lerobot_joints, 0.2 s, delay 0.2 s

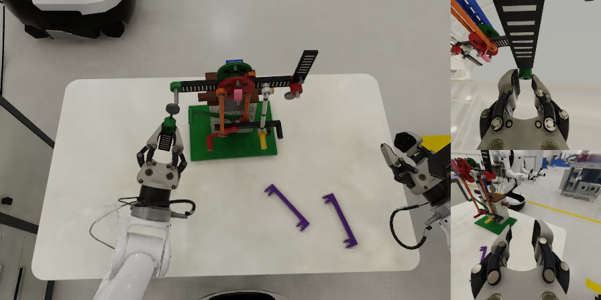R joints 100 -4 -137 -115 -14 0 -33, 452 -316 260, 87 49 -3, 49 -87 0, 39. L joints 96 -64 -69 -121 -91 -16 2, 480 146 321, 92 -24 31, 17 95 25, 23. Camera 186 53 897, 39 -2 -92, -6 -100 0
{"right_j1.pos": 99.7, "right_j2.pos": -4.2, "right_j3.pos": -137.2, "right_j4.pos": -115.5, "right_j5.pos": -14.4, "right_j6.pos": 0.3, "right_j7.pos": -33.4, "right_grip.pos": 31, "left_j1.pos": 96.2, "left_j2.pos": -64.1, "left_j3.pos": -68.8, "left_j4.pos": -121.0, "left_j5.pos": -90.9, "left_j6.pos": -16.1, "left_j7.pos": 1.9, "left_grip.pos": 18}

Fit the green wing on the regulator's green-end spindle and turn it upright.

{"right_j1.pos": 99.7, "right_j2.pos": -4.2, "right_j3.pos": -137.2, "right_j4.pos": -115.5, "right_j5.pos": -14.4, "right_j6.pos": 0.3, "right_j7.pos": -33.4, "right_grip.pos": 32, "left_j1.pos": 93.0, "left_j2.pos": -73.0, "left_j3.pos": -65.0, "left_j4.pos": -112.6, "left_j5.pos": -88.5, "left_j6.pos": -22.6, "left_j7.pos": -6.1, "left_grip.pos": 0}
